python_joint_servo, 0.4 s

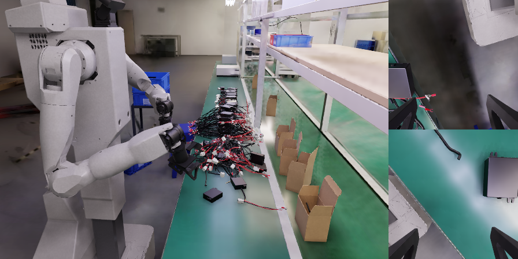R joints 5 -13 7 120 73 -54 100, 442 -155 104, 22 27 -94, 78 -62 1, 74. L joints 29 48 -65 -130 -52 53 99, 307 93 112, 0 0 -100, -95 31 0, 74. Torso joints -300. Base. Head 0 36. Camera 571 -1194 685, -9 93 -34, 100 10 0
right.servo_j([0.091, -0.219, 0.123, 2.089, 1.280, -0.946, 1.739])
right.gripper.move(0.074)
left.servo_j([0.499, 0.829, -1.133, -2.266, -0.909, 0.919, 1.720])
left.gripper.move(0.074)
torso.move(-0.300)
base.move(0.000, 0.000, 0.000)
head.move(0.000, 0.620)

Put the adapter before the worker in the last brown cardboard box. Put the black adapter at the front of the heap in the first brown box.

right.gripper.move(0.075)
left.gripper.move(0.075)
base.move(0.020, 0.000, 0.000)
